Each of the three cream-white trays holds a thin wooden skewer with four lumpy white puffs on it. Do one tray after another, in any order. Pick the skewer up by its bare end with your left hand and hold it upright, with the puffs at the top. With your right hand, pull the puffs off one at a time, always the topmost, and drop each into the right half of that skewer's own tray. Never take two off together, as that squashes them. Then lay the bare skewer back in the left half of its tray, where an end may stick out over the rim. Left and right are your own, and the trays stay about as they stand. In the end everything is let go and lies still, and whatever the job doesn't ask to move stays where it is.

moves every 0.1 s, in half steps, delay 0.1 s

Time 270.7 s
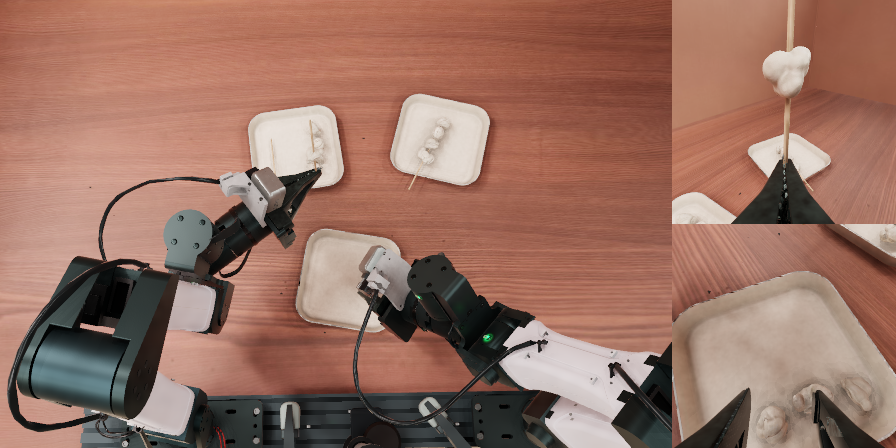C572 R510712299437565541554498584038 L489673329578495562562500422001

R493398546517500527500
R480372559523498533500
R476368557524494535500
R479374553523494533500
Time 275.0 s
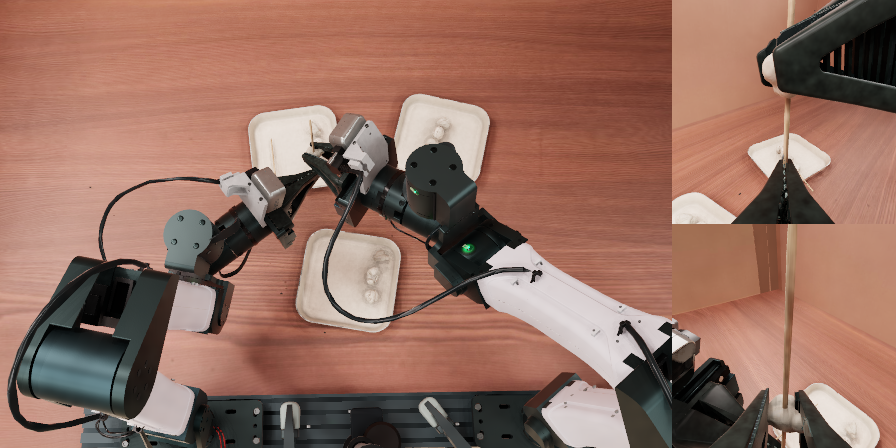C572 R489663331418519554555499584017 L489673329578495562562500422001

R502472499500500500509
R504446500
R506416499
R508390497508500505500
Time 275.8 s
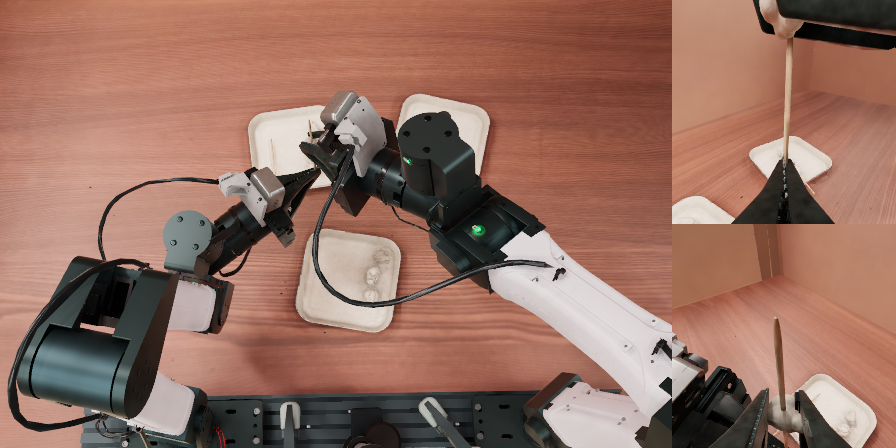C572 R489655331420530551554503584017 L489672329578494563563501422001

R510358496522500517500 L501504497
R511366495522502517500 L502504496
R515374493519502516500 L504506495
R518382491518500515500 L504506495
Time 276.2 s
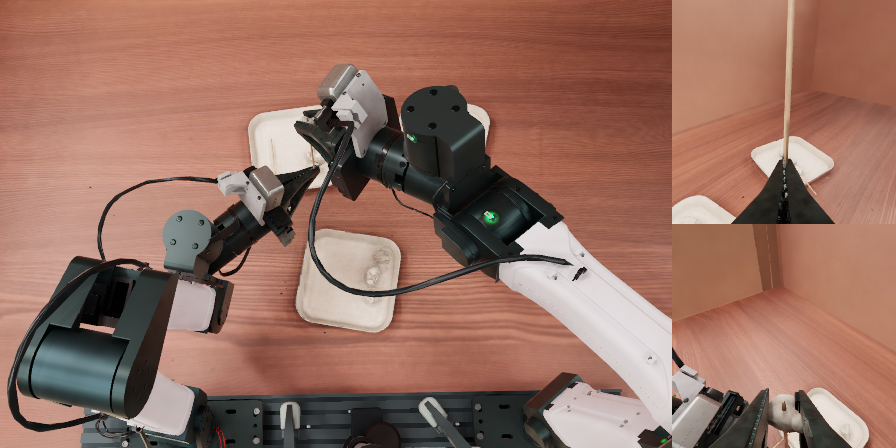C572 R488644332419528552554502584017 L488672330577494563563500423001

R521388489517500513500 L504504495
R534400479515500512500 L504504495
R546426472510500508500 L502500496
R557470463503500501500 L501498497
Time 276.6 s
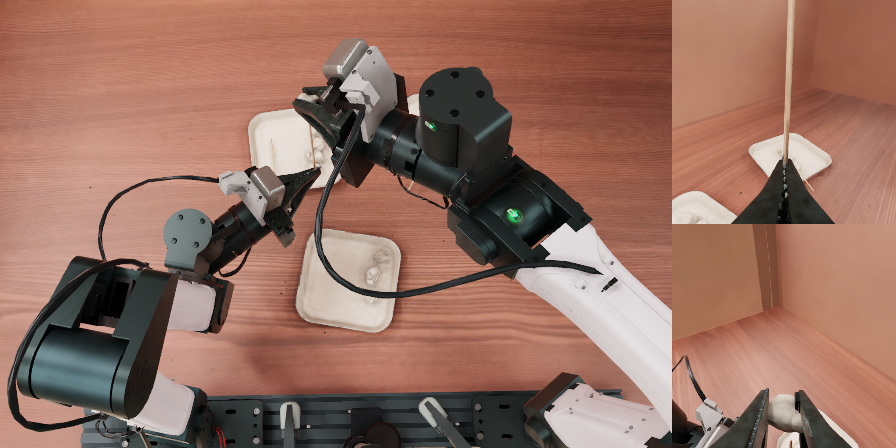C572 R490630330418521553554500584017 L488673330578496563563499422001

R566494459500500496500
R560526456497500492500
R547560454495498489500
R529592463491496485500
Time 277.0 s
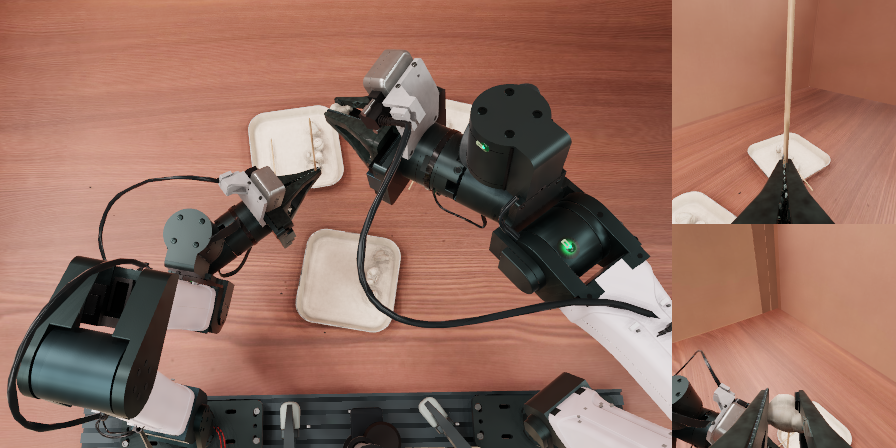C572 R499628323419521554556499583017 L489673329578496562562499422001

R522604467488498481500
R518602468491498482500
R519598467492498484500
R516596464492498484500
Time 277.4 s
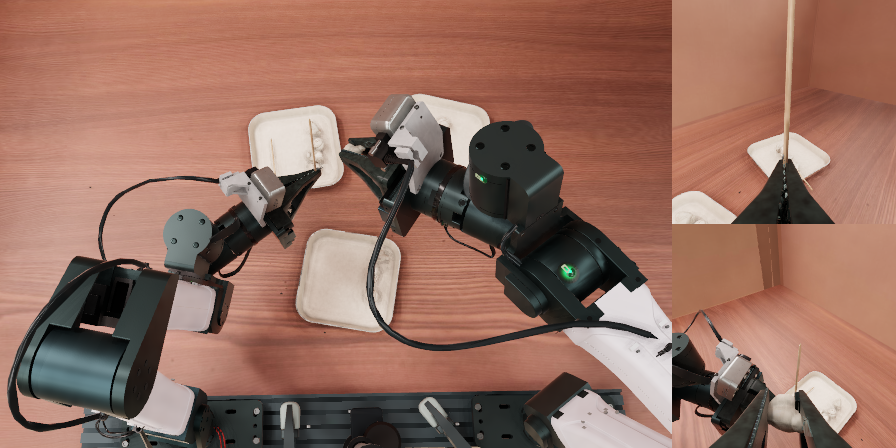C572 R502640319420530552555501583017 L489673329578496562562499422001

R513594464495498484500
R513594464495500484500
R516594464494500483500
R517594466494500483500
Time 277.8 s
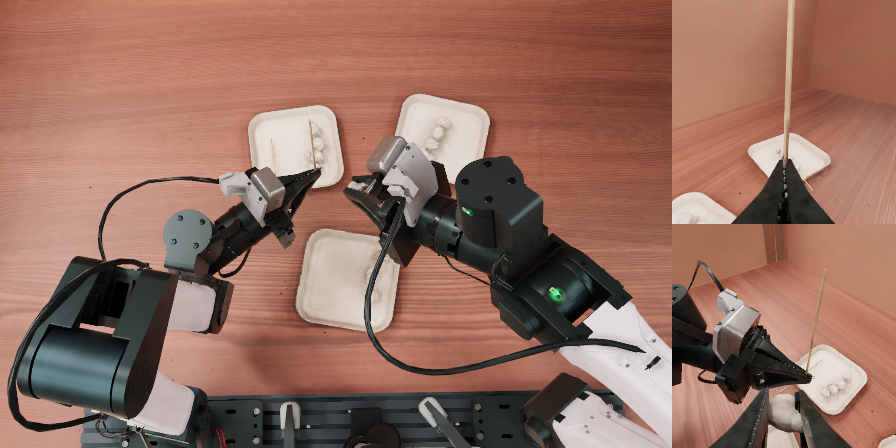C572 R503655313422539550554501584017 L489673329578495562562499422001

R518594468495500484500
R517596466495500484500
R518596465492500484500
R518596465492500484500
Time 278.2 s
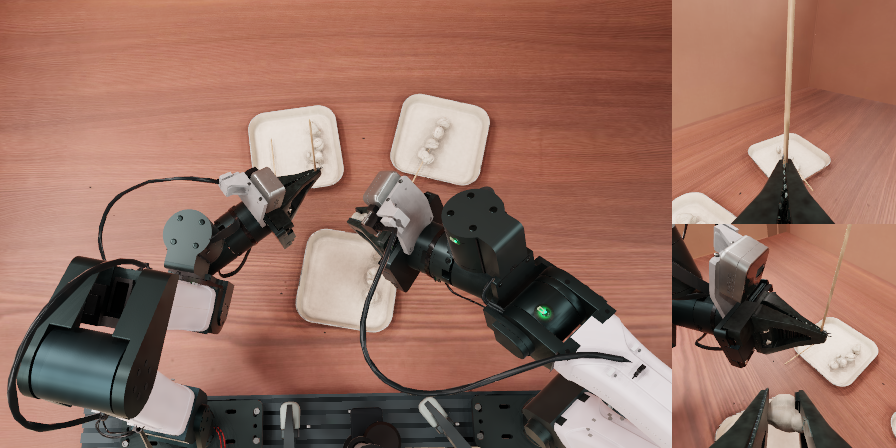C572 R504666309425545548554500584017 L489673329578495562562500422001

R518594465494500483500
R518596465492500484500
R521596466492502484500
R521596466492502484500 L500512481488496507500
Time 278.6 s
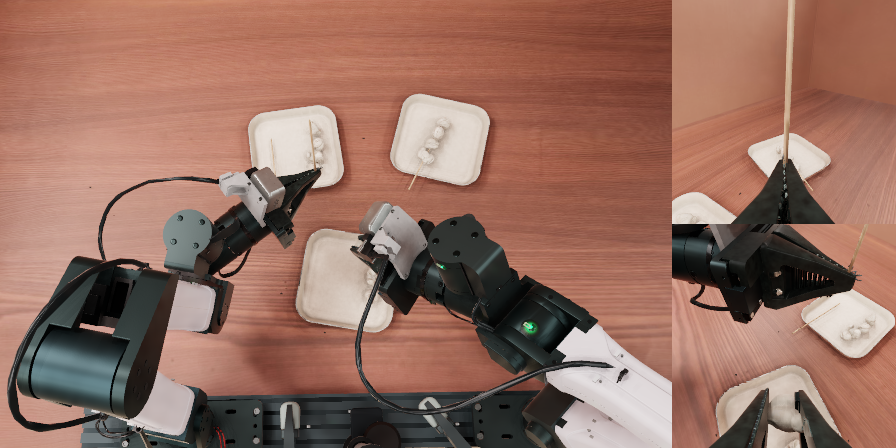C572 R505679304428552546553499585017 L489673329578495562562500422001

R520598464491502485500 L500526462474490516500
R521600466491502485500 L496520451475486520500
R523606465487502482500 L496506455481482523500
R525608464486504481500 L494512459480478524500
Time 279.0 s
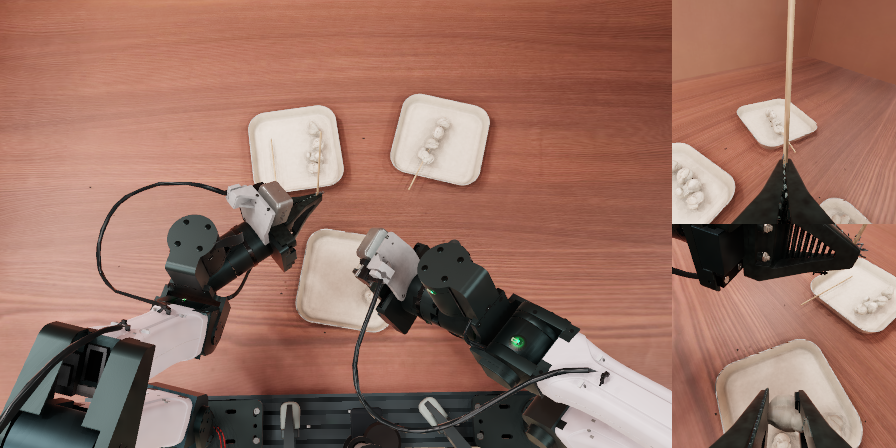C572 R506691299431557544553498585017 L489680322577516562564489424001

R525606461487504482500 L492514460480478524500
R527602464488504484500 L490518464480476524500
R528600466488504484500 L488520465475474525500
R527590472492504486500 L487518468475474525500
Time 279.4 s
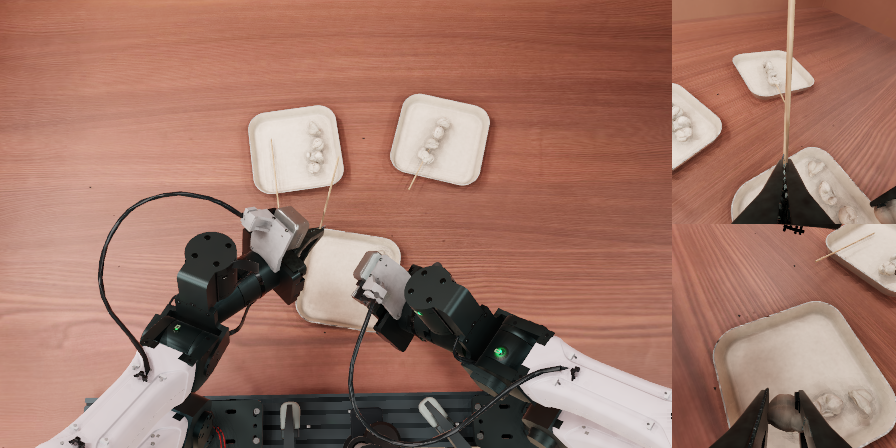C572 R507704295435563542553498585017 L490686311568540561571486431001

R528582473493504488500 L488504477478472521500
R527562479494504490521 L491494482478470518500
R527544483492502491521 L492496479476468517500
R537502480494502494510 L492494484479470515500
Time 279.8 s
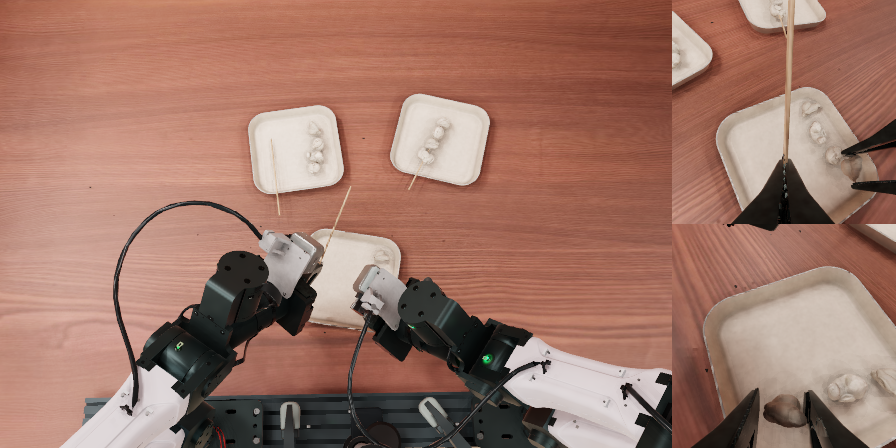C572 R508712292437566541553498585032 L490694302555563554577486438001

R548470475495502496500 L492488491483470511500
R547438478 L494488494486472508500
R527446490504502507500 L498486501490476504500
R525442513506502510507 L499492491485476507500
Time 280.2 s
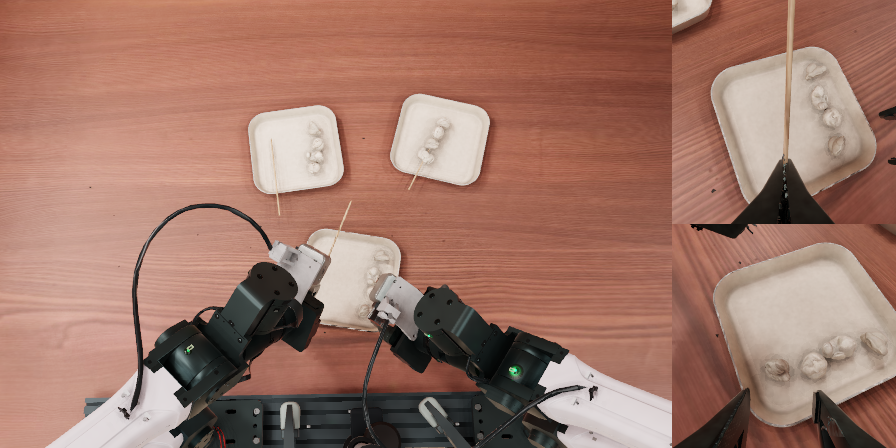C572 R515708288440570539553498585037 L489697296543575549583487447001

R538442528505504509507 L499498479480476513500
R532450525505502509500 L502496485484478508500
R524452532509496511500 L504498483484476508500
R531462539508496509500 L503504475477474512500
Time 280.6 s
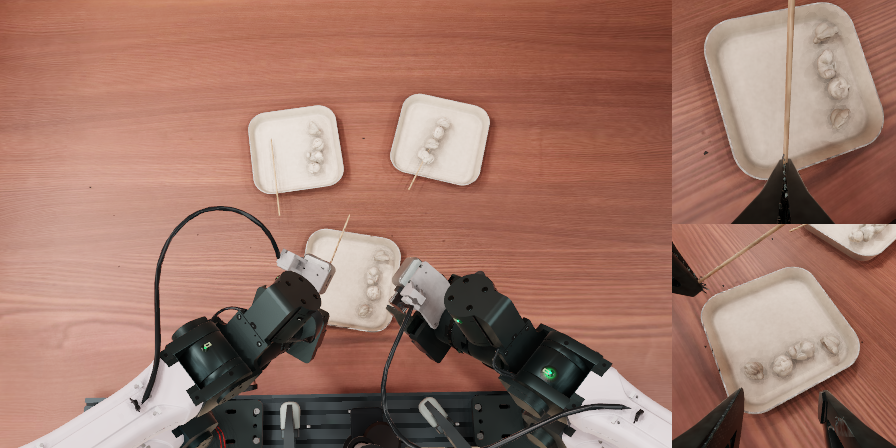C572 R521699293440566545559499581043 L488702290532586540588489454001

R539464549511496510500 L504508472472474515500
R537460548512494512500 L505508478472472515500
R536458546512492512500 L509506488475472513500
R533456546513490513500 L511506495477474512500
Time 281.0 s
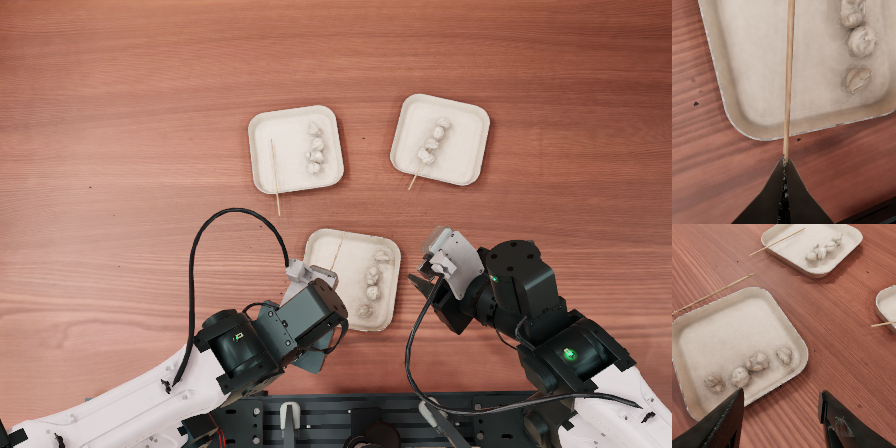C572 R529693304440560553565498576043 L487707285516595525593494464001

R531458547513490513500 L512508500476478510500
R531460547513490513500 L512510500476480510500
R531458547513492513500 L512512500473480510500
R531458547513492513500 L511512503472480512500
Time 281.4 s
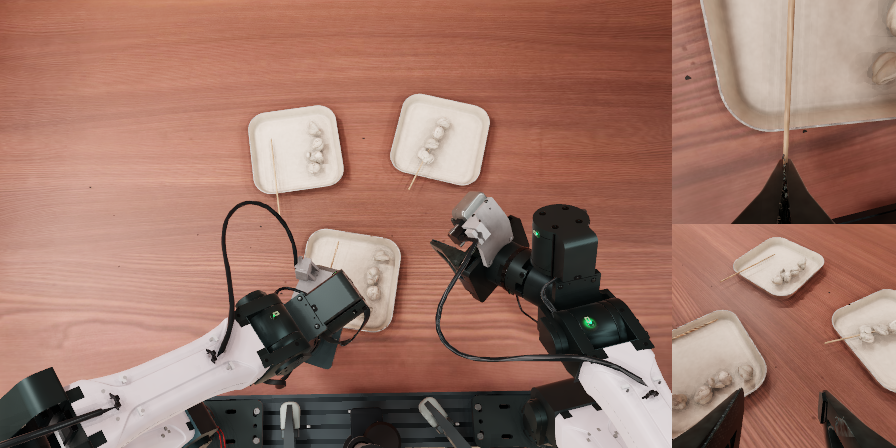C572 R536689313439555556567499574043 L487711284506599514596499471001

R532454548513492513500 L512512504472480512500
R535456549513494513500 L512514504472480512500
R536456551513494513500 L511504507483484506500
R537456548513496513500 L511496507491488501500
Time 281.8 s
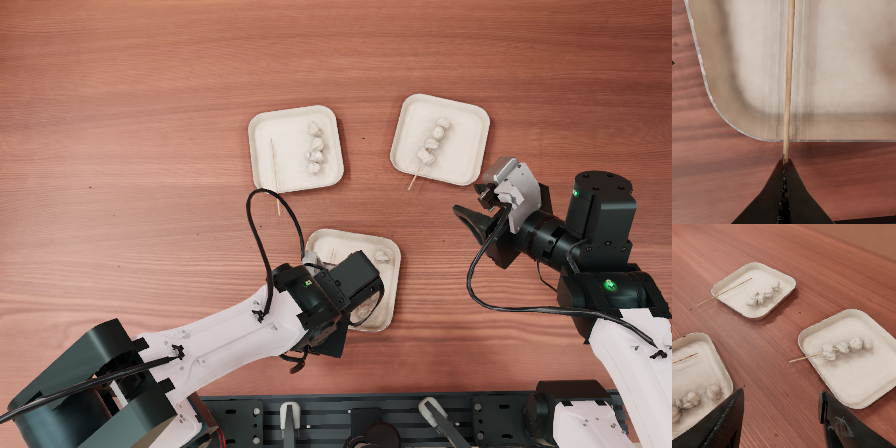C572 R544682325437548561570499572043 L487715284495600498598505478001

R533460543513496513500 L510492505496492498500
R529464536512496512500 L509492506499492498500
R516478518508494509500 L509492506499492498500
R512482512506494506500 L506494506499492498500
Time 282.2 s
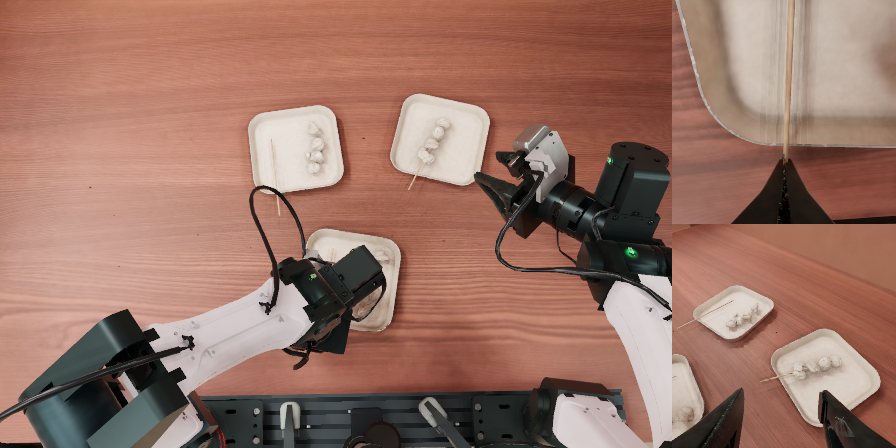C572 R549677332436542564571499571043 L488715284495600497598504479001

R511484510506496506500 L506494506499492498500
R516482514506498506500 L506494506499492498500
R517482516506498506500 L506492506500494500500
R512486509505498504500 L506492506500494500500
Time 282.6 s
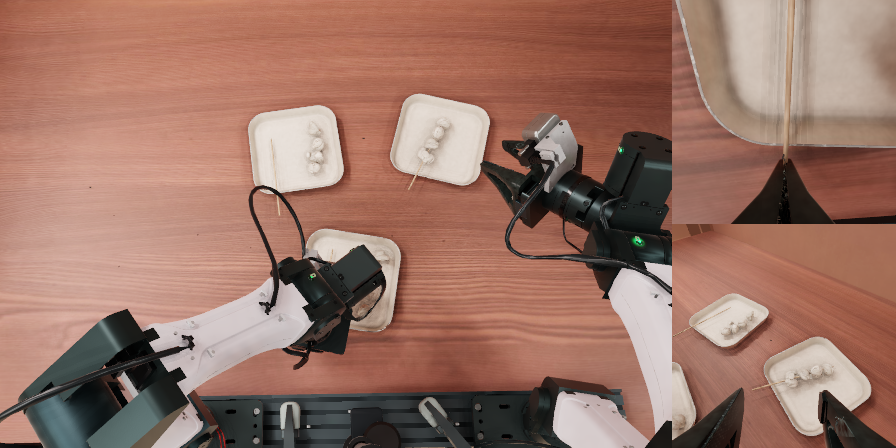C572 R550675335435540565571499571043 L488715284496600496598504480001

R511488507505498504500 L507494507
R511488507503498505500 L507494507
R514488508503498505500 L506494506
R512488509503498505500 L506494506
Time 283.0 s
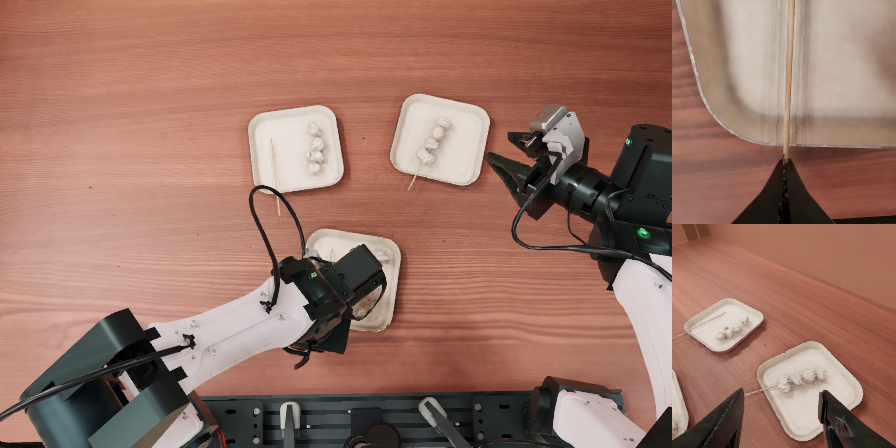C572 R552674338435538566571499570043 L488715284495600496598504480001

R512488509503498505500 L506494506
R512488509503498505500 L506494506
R512490504503498505500 L506494506
R507492500 L503494505
